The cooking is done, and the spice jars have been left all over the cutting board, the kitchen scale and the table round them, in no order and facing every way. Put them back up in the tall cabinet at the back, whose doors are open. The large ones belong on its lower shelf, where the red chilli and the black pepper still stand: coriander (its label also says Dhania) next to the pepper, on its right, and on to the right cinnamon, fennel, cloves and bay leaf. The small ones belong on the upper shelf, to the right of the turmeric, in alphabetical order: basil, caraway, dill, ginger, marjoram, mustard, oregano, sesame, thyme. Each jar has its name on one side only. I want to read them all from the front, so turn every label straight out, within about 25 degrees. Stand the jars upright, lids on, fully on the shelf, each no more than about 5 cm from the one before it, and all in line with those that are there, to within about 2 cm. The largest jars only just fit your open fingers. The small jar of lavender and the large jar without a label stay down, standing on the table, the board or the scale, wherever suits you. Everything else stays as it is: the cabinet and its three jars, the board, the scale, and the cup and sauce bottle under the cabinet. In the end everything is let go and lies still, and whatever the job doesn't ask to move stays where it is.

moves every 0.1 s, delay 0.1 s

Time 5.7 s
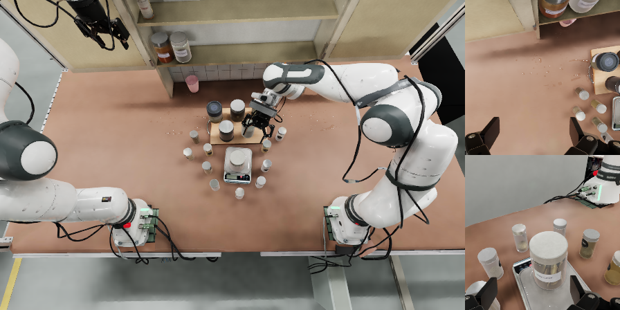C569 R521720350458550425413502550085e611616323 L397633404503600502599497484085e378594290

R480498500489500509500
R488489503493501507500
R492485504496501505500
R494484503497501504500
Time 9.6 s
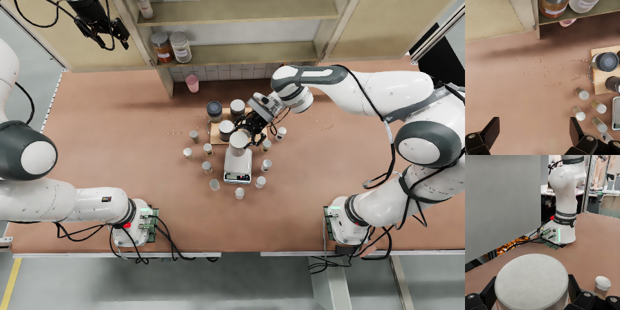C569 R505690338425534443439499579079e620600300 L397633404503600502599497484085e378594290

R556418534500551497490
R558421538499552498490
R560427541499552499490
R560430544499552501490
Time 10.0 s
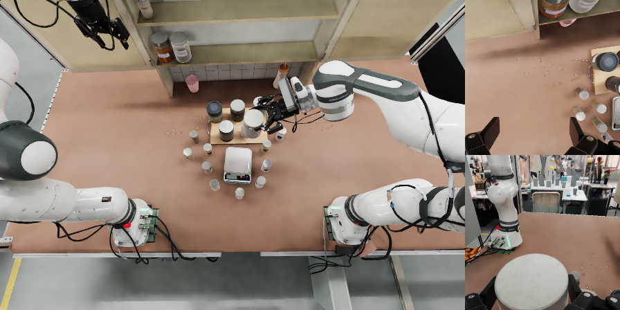C569 R520668352408538490488499599079e633593265 L397633404503600502599497484085e378594290

R559436548499551502490
R557441550499551503490
R557447556499550503490
R556451561499550503490
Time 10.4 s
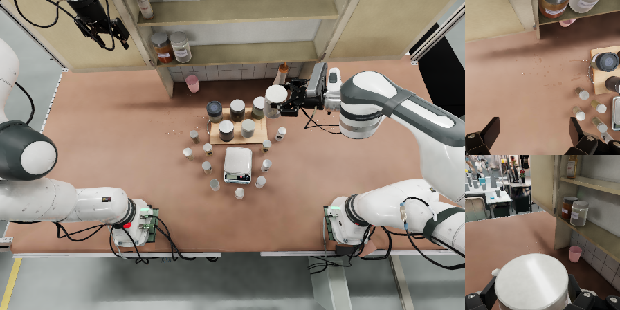C569 R540651369418539542544498590079e639599240 L397633404503600502599497484085e378594290

R557458569500548504490
R555461576500547504490
R551470584500542504490
R544479588500537504490
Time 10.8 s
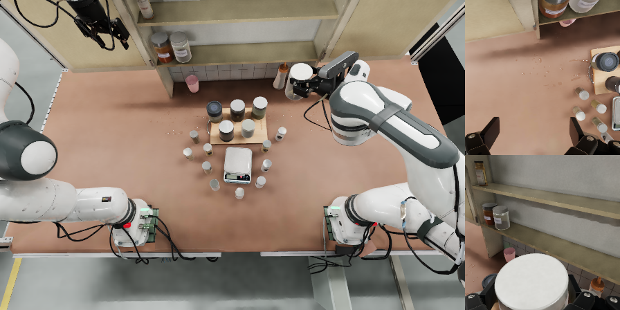C569 R563643386452538579585497553079e631601236 L397633404503600502599497484085e378594290

R524487572500524504490
R520495571499516504490e472484564
R520498571500511504490e501479579
R518500570501506504490
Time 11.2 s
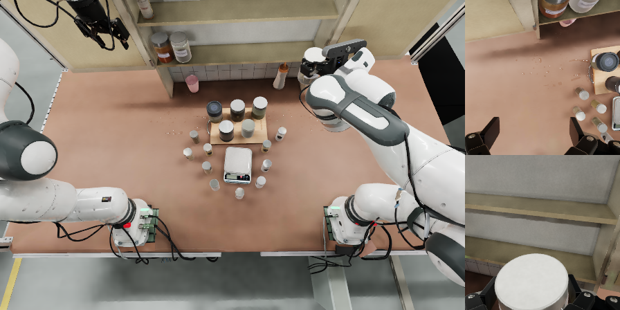C569 R578643405478538590597497525079e621598249 L397633404503600502599497484085e378594290

R514508571500502505490
R510528574499499505490
R510543577499498504490
R506554573499498502490
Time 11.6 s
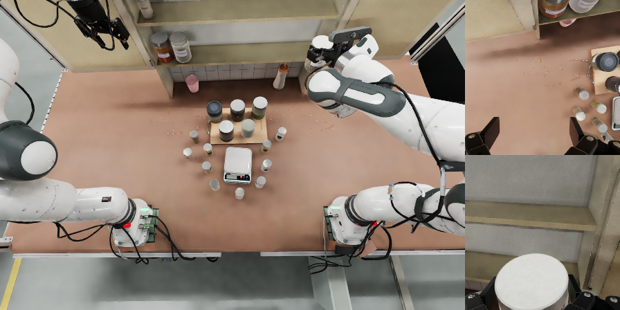C569 R588647423482537591598498520079e629593270 L397633404503600502599497484085e378594290

R503559568
R497548553
R491533543501498502490
R487512531502497502490
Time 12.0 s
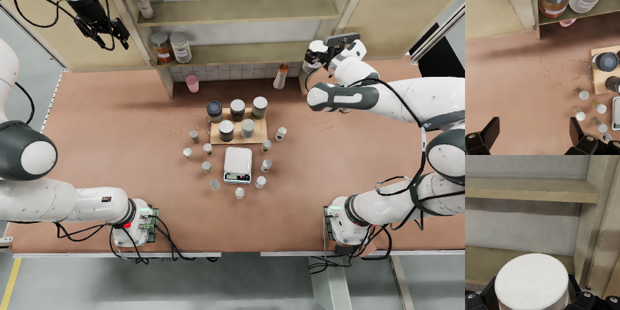C569 R594666438483539591598499519079e630595292 L397633404503600502599497484085e378594290

R486498523502497502490
R490490517502498502490
R491488514501498502490
R492490513
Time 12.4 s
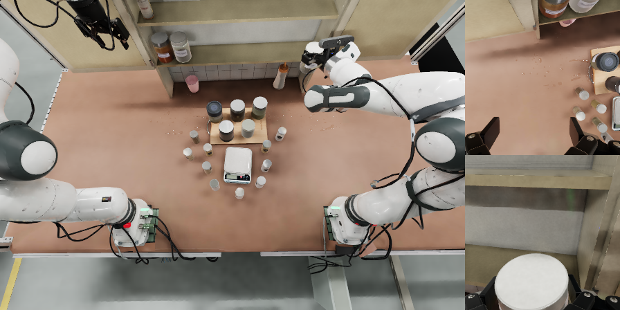C569 R592669442482538591598499520079e629597298 L397633404503600502599497484085e378594290

R492492512
R494495511
R496499509
R497502506
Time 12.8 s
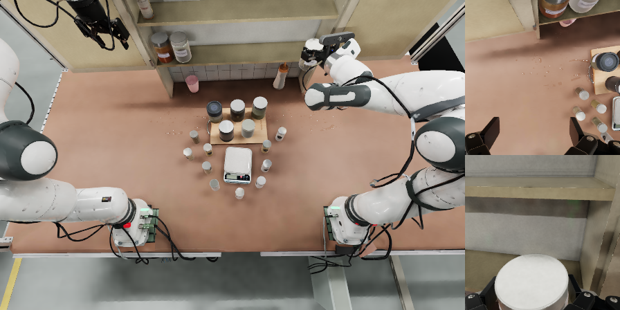C569 R591666444480537591598500521079e629597299 L397633404503600502599497484085e378594290

R498503504
R499502501
hold
hold
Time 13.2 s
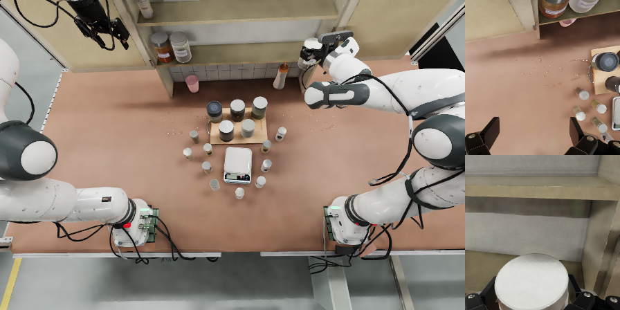C569 R590667445480537591598500521079e629598300 L397633404503600502599497484085e378594290

R501499498
R500499498
R500499498
R501499498
R501499498
R501499498
R500499498
R499499509
R497499520
R493501536
R489504551
R486507561
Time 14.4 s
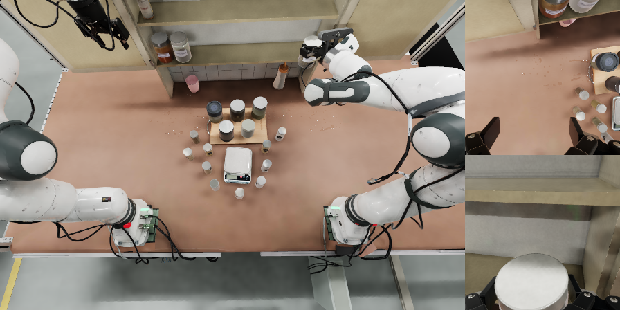C569 R590666449480538590598501521079e629599302 L397633404503600502599497484085e378594290

R485510567
R486512562
R487512555
R490513539
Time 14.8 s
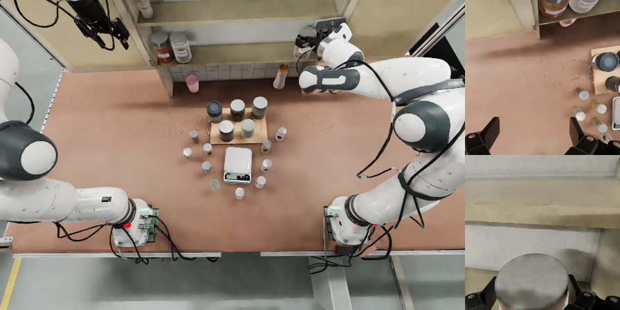C569 R587667464479538590598502522079e626604313 L397633404503600502599497484085e378594290

R491513526
R493513513
R495512505
R496508502
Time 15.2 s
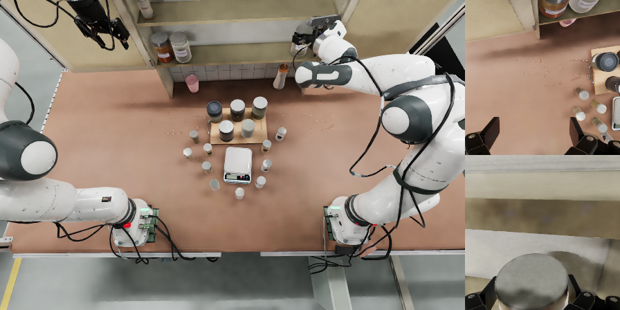C569 R586671472479538590598502521079e624609320 L397633404503600502599497484085e378594290

R496505501
R496504501
R496504501
R496504501
R496504501
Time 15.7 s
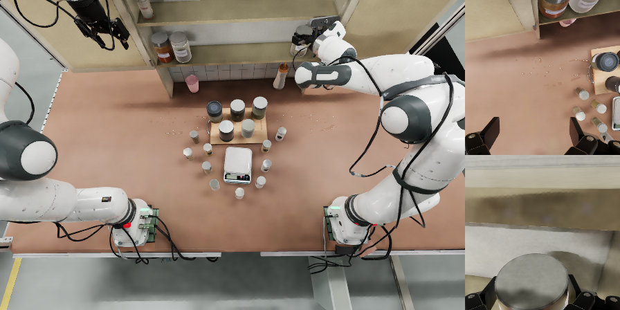C569 R586671472480538590598502521079e624609320 L397633404503600502599497484085e378594290

R496504501
R497503501
R497502501
R499500502
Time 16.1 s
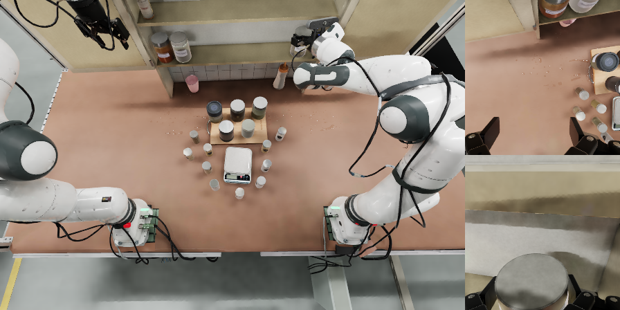C569 R585673471480538590598500522079e624610321 L397633404503600502599497484085e378594290

R500498502
R501498502
hold
hold
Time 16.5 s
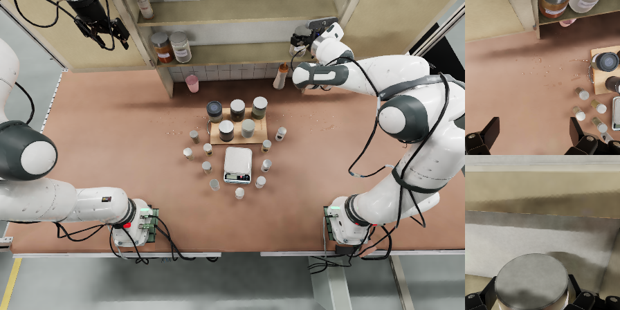C569 R584672472480537591598500521079e623610321 L397633404503600502599497484085e378594290

hold
hold
R501502498500500500514
R502502495500500500506
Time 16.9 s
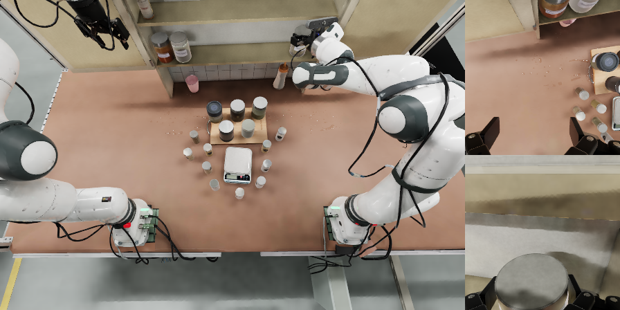C569 R584672472480537591598500521079e623610321 L397633404503600502599497484085e378594290

R503502492500500500506
R504501489
R504501485
R505502482
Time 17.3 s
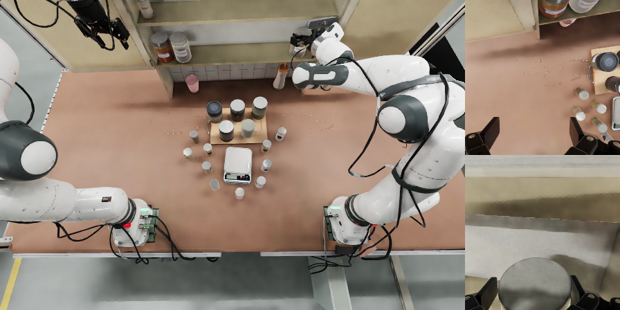C569 R584672472480536591598500521084e623610321 L397633404503600502599497484085e378594290

R506503478
R507502474
R508502468
R510501462
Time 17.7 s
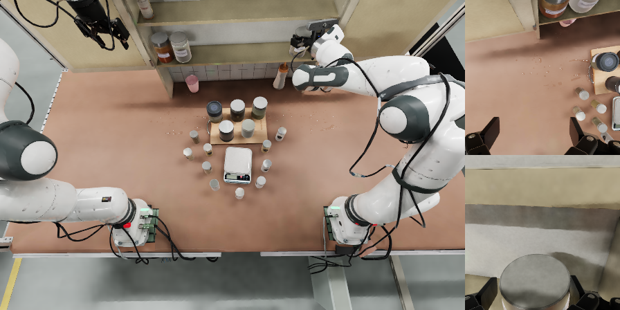C569 R585672470480535591598500521084e624609320 L397633404503600502599497484085e378594290

R512501452
R514501444
R510503433491498498500
R504505424485496497500
